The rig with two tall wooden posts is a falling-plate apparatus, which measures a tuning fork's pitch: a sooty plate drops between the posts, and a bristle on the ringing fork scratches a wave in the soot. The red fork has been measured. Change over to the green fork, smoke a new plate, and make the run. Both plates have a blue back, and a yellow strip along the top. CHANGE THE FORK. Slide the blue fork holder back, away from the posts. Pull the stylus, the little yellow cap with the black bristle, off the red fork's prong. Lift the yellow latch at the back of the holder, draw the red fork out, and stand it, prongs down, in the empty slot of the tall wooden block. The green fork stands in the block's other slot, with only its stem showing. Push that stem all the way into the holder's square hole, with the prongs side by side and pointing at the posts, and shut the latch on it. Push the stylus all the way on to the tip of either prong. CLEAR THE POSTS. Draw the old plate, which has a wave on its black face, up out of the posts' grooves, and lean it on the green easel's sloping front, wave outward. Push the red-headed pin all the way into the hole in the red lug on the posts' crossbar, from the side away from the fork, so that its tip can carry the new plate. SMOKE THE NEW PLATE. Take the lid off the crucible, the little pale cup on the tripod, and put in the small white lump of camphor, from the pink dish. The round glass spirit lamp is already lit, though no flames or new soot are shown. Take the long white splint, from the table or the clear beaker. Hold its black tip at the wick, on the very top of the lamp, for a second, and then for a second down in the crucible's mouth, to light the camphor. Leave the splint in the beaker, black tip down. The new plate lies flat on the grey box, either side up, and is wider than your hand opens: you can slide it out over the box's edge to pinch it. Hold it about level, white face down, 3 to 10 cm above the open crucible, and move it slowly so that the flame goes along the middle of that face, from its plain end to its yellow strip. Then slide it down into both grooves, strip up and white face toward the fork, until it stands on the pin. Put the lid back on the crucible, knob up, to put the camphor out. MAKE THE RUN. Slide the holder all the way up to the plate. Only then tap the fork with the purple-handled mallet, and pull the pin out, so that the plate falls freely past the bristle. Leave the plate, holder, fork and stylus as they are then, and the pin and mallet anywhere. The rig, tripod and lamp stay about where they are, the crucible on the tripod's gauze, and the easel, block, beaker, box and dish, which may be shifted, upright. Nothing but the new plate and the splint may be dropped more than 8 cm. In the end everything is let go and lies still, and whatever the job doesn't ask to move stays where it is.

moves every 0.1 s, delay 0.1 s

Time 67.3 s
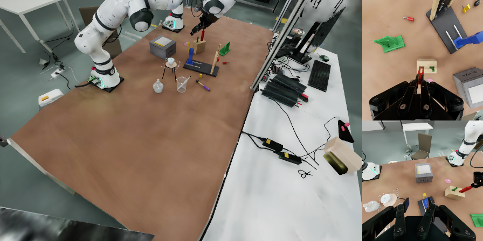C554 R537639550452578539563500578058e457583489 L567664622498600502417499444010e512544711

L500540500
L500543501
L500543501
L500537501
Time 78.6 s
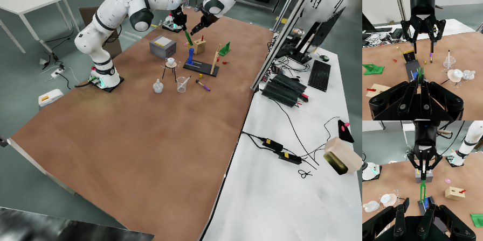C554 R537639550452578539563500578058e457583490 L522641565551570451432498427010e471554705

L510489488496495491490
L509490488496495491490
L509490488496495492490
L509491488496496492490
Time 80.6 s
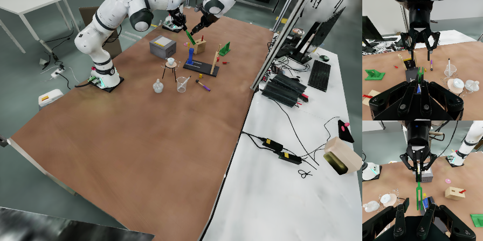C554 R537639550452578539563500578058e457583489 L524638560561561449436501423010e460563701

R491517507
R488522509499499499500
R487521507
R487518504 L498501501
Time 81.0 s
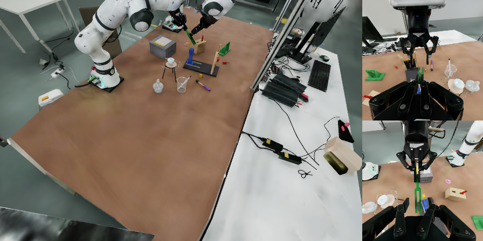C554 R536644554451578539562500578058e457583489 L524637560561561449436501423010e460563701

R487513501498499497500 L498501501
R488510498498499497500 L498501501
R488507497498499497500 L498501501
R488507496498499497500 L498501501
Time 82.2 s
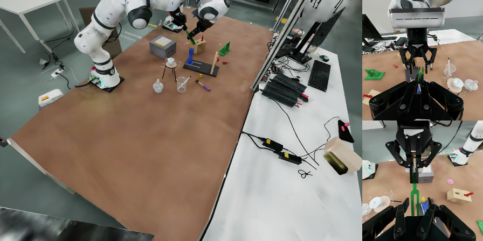C554 R533649555453579538562499578058e454578488 L524638560560562449435500424010e461562701

R491502497
R491504500
R493506502
R497505502
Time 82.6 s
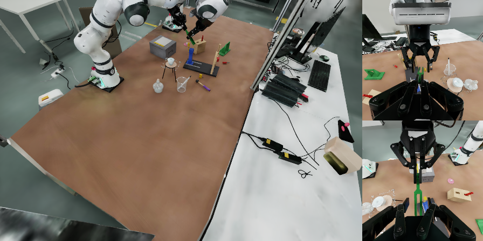C554 R531649555453580537562500579058e452576487 L524638560560562449435500424010e461562701

R500503501
R503501500
R503500500
R503499501
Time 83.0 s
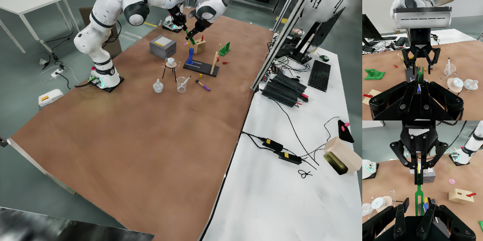C554 R530650554452580537562500579058e452576487 L524638560560562450435500424010e461562701

R503499501
R503499502
R503499502
R502499502
R502500502
hold
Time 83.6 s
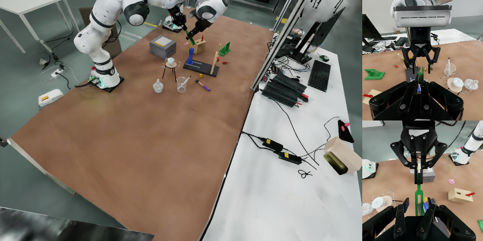C554 R531649555453580538562499579058e452576488 L524638560560562450435500424010e461562701

hold
hold
hold
hold
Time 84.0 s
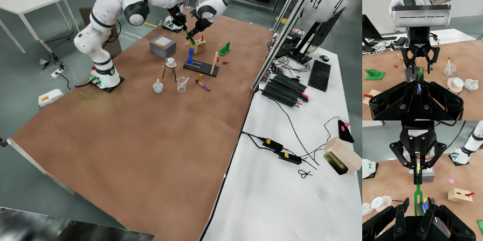C554 R531650555453580537562499579058e452576488 L524638560560562450435501424010e461562701

hold
hold
hold
hold
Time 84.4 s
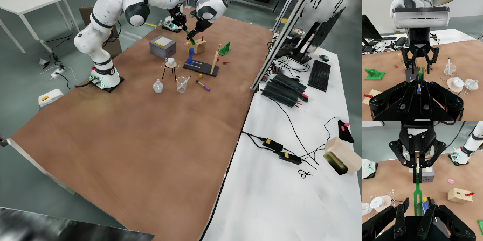C554 R531650555453580538562499579058e453576488 L524638560560562450435501424010e461562701

hold
hold
hold
hold
R499500499500500500460
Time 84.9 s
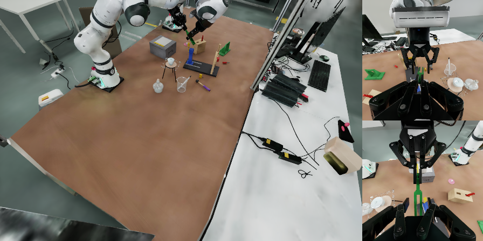C554 R531650555452579538561499579058e453577488 L524638560560562450435501424010e461562701

R499500499500500500460
R499500499500500500460
R499500499500500500460
R499500499500500500474
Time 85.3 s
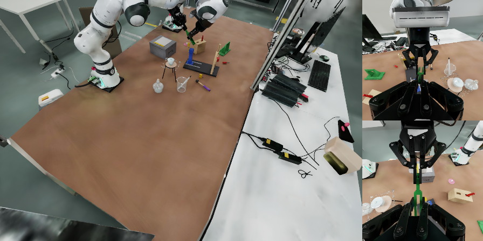C554 R531650555452579538561499579023e453577488 L524638560560562450435500424010e461562701

R499500499500500500477
R499500499500500500477
R499500499500500500477
hold
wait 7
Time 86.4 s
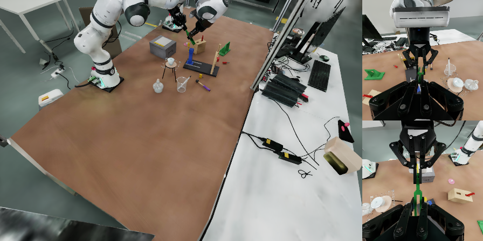C554 R531650555452579538562499579023e453576488 L524638560560562449435500424010e461562701

L500500500500499500536
L500500500500499500536
L500500500500499500536
L500500500500500500526
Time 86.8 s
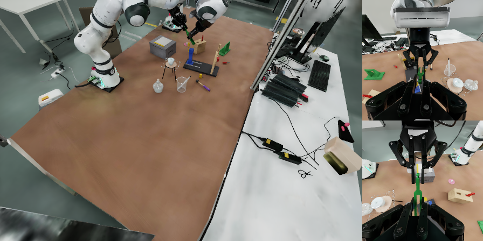C554 R531650555452579538562499579023e453576487 L524638560560562449436500423032e461562701

L500500500500500500513
hold
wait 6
L491492508
L482483515
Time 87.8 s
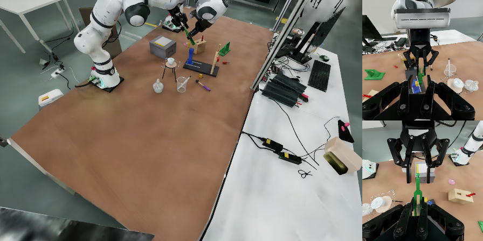C554 R531650555452579538561499579023e453576487 L523636560560561449436500424046e460562704

L475476522
L471475528
R513491499497498494490 L482488530505503502460
R525483499495495488490 L495503530509506503460
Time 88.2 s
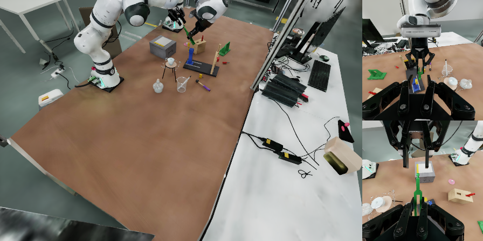C554 R532649554454581537561499579023e453576488 L516627566561560447435500424037e460560711

R526482500495495488490 L504513524510507504460
R532491502493493486490 L515527524514511506470
R536504501492492484490 L519537524518516508486
R530510500494494488490 L513536518516515509495
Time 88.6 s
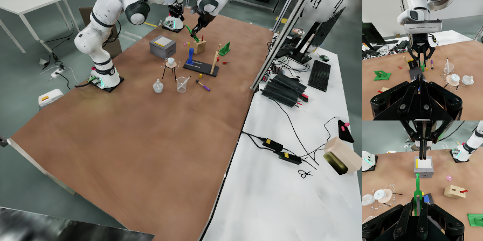C554 R539645554463588529556496583023e452576491 L521627572560562449431506428000e462557716

R532520501494493487490 L512542519517517511500
R536528499493492486490 L510546519518520511500
R532527499494493489490 L505541516515518510500
R532532501493493489490 L506543516515519510500
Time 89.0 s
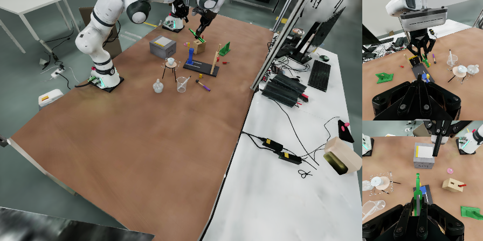C554 R547649553475595520550495587023e453577494 L528633577551570450423511438000e473551718

R534537502493493489490 L506544516515519510500
R533536502493493489490 L505542515514519509500
R532541502494493490490 L505543515514519509500
R532544502493493490490 L505544515513520509500
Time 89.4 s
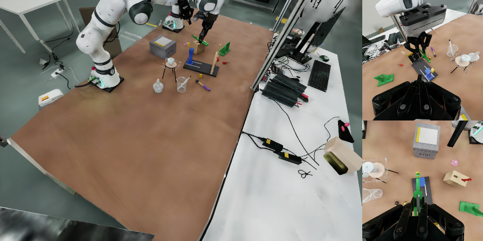C554 R555658553485598512543496590023e455580497 L534639582541577451414514450000e485546719

R531545501493493490490 L504544515513519509500
R527548501494494491490 L504545515513519510500
R524551502494495492490 L504545516512520510500
R521551501494495493490 L504545515512520509500
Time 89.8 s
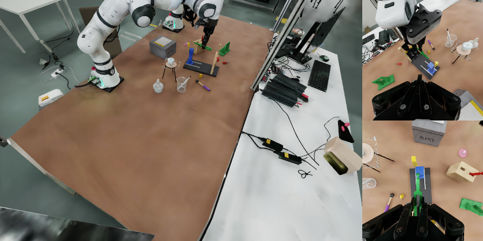C554 R563670553495600505538497592023e457584500 L540645587530583454407514466000e495544720

R514545501495496495490 L508548518512522509500
R509537502496496496490 L511552520512524509500
R505525502497498498490 L505545514510519508500
R500515502 L505546514510518507500
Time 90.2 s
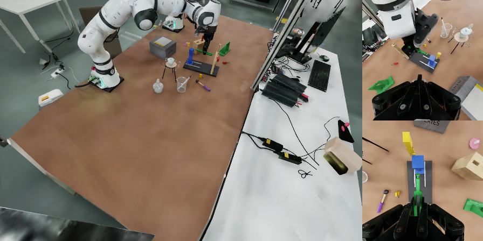C554 R566681553499600501534499594023e459588501 L548652593516589456402511486000e503543719

R498508502 L502544513510518507500
R496507502 L501543513510519508500
R496506502 L497536509508515507500
R497505501 L497533506507513506500
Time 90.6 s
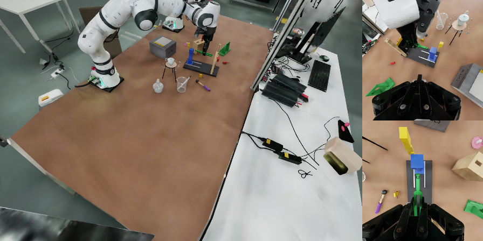C554 R566682554500600502534499594023e459588501 L552658598508591459400508499000e507543718

R497504500 L495531503506512506500
R498503499 L494531502506512506500
R498503499 L494530502506511506500
R498503499 L494530501506510506500
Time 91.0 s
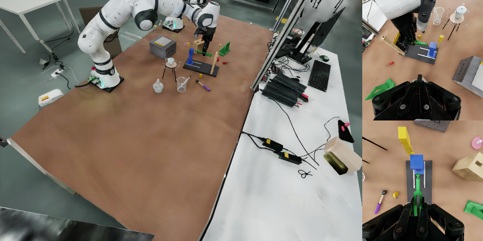C554 R565682554500600501534499594023e459588502 L554660600504592461400507506000e509543717

R498503499 L494529500506510507500
R498502499 L494529500505510507500
L494528500505510506500
L493527499505508506500
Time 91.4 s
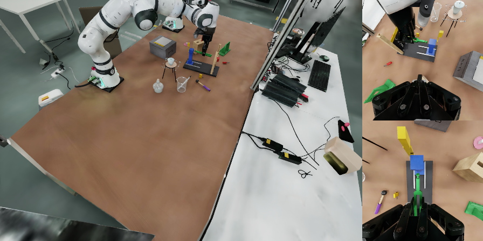C554 R565683554500600500534500594023e459588502 L556662602500593463401505512000e510543716

L490525497504506505500
L489523496504505505500
L488523496504505505500
L488522496504505505500
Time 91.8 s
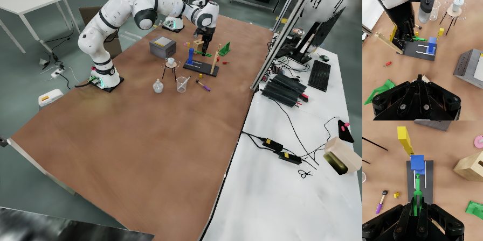C554 R565682554500600500534500594023e459588502 L556663602499593464401504513000e511543715

L488522496503505505500
L490521496503504504500
L493517497502503503500
L496512498502502502500
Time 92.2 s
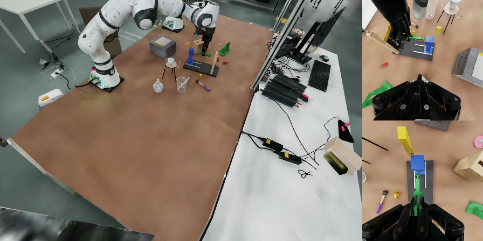C554 R565682554500600500534500594023e459588502 L554667601495594466401501517000e513543712

L498505499
hold
L500496502
L500496503
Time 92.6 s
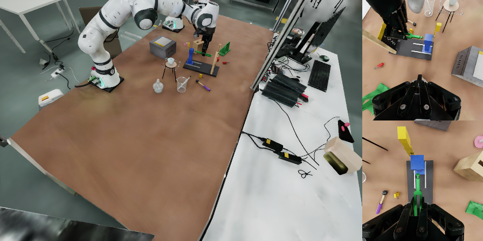C554 R565682554500600500534500594023e459588502 L554669600493594467402499518000e515544710

L499496504
L499497504
L499497504
L499497504
L500497504
L500497504
L500498504
L500500504
